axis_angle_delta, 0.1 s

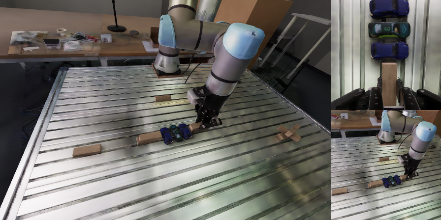R 448 -7 36, 0 1 -100, -100 -2 0, 25. Camera 688 -270 415, -64 29 -72, 29 95 12

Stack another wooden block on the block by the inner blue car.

position: -0.1 0.1 -0.1; gripper: 4.4
